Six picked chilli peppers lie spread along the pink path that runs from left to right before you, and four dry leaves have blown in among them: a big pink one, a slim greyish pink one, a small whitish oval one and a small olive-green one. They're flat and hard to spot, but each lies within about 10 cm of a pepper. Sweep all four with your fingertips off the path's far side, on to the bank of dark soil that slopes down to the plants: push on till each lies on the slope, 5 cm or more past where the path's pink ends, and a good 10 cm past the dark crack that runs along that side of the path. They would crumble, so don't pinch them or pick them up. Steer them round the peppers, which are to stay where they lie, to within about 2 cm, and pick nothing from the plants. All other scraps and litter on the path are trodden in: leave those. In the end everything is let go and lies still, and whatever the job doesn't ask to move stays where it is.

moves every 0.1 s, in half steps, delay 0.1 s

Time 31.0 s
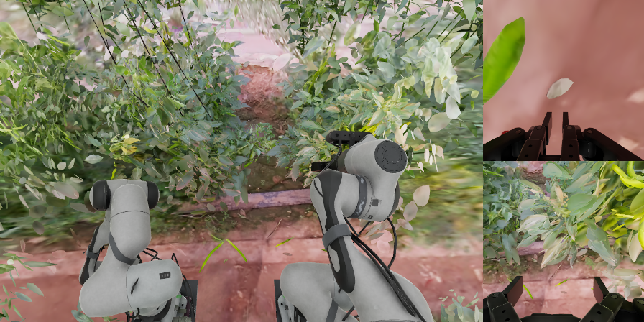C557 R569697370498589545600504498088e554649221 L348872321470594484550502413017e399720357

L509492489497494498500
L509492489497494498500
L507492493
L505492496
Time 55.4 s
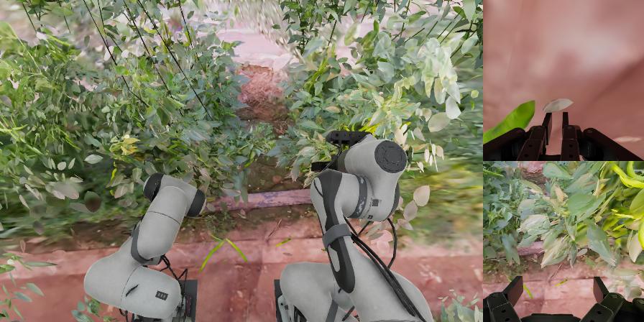C557 R569697370498589545600504498088e554649221 L366875333455584471556502417017e441724359

L563504527500500493500
L560504525500500493500
L555504522500498493500
L551504520500498493500
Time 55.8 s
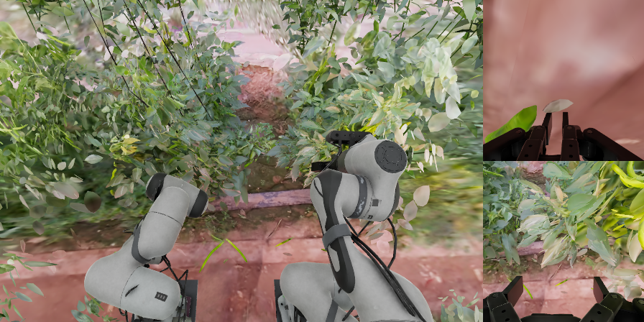C557 R569697370498589545600504498088e554649221 L368875334455584471556502417017e443723359

L549504519498498492500
L549504519497500493500
L548504518497500493500
L548502518497500493500
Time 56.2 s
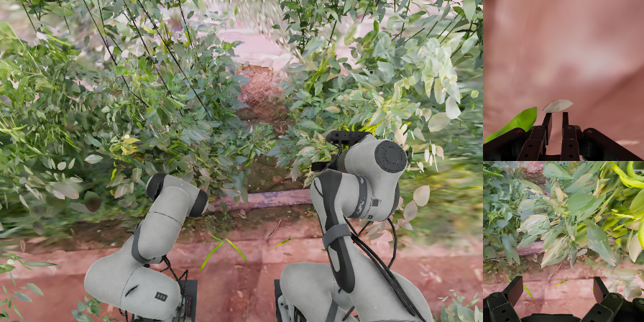C557 R569697370498589545600504498088e554649221 L368875334455584471556502417017e443723359

L548502518499500494500
L548502518499500494500
L546502517499500494500
L547502515499500494500
L547502515499500494500
L547502515499500494500
L547502515499500494500
L547502515499500494500
L547502515499500494500
L545502514499500494500
L545502514499500494500
L545502514499498494500
L500500500500500500500
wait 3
L500476500
L500452500
L500452500
L501454498
L503458495
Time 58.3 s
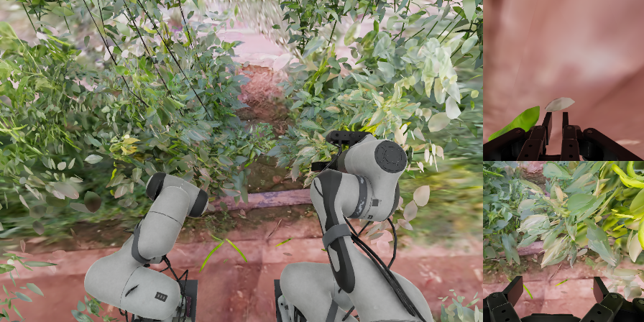C557 R569697370498589545600504498088e554649221 L368874335455585472556503417017e443722359

L503462492
L503466492
L500476493
L500486493
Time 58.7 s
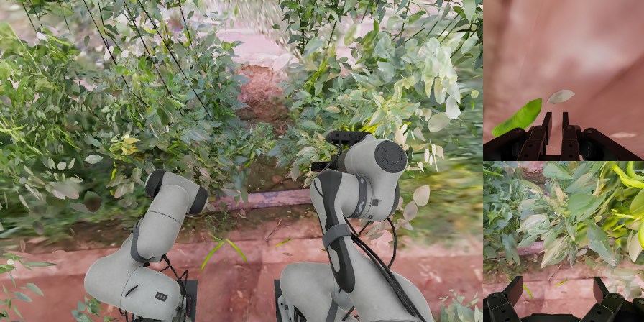C557 R569697370498589545600504498088e554649221 L369870335455585472557503418017e443719360

L500494496
hold
L498506499
L499506502
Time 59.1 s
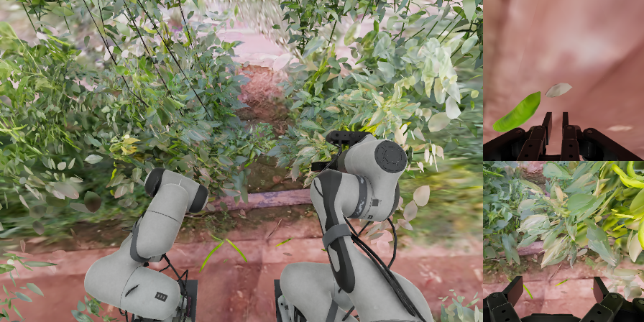C557 R569697370498589545600504498088e554649221 L369869334455585471556502417017e443717360

L499506502
L499506502
L499506502
L499506502
L499506502
L499506502
L503508499498496499500e498504499
L512514496497488498500e489498503
L522516490493474496500e477486507
L531514489490460496500e462474512
L526502488486452500500e446460516
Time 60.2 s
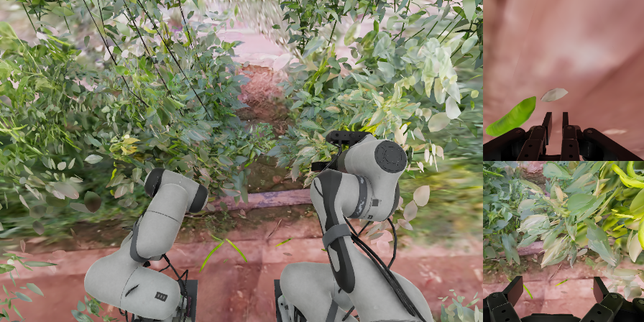C557 R569697370498589545600504498088e554649221 L372871332459584465563498422017e441716361

L515484491484448507500e436448516
L499464494482450514500e430440518
L484452495483454520500e432440514
L476448497486462522500e442448511
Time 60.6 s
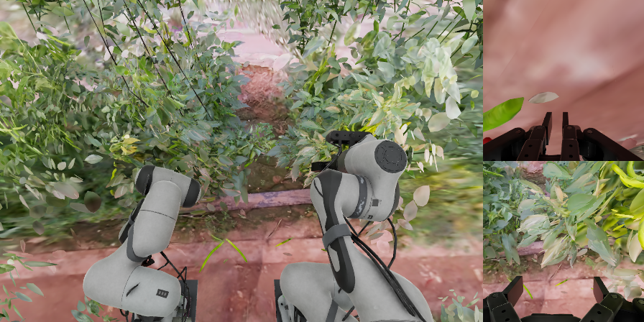C557 R569697370498589545600504498088e554649221 L373869331465578448579495440017e435712362

L480456497491474518500e456460506
L488470497496484514500e475472503
L496482495497492508500
L500488496499494506500
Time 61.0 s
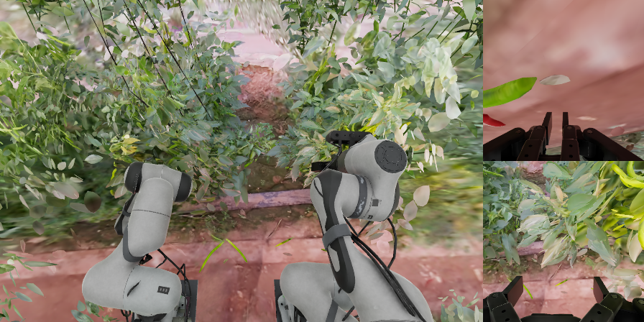C557 R569697370498589545600504498088e554649221 L370865331466574442585498448017e430707363

L502490497
L501490498
L502492501
L502492501
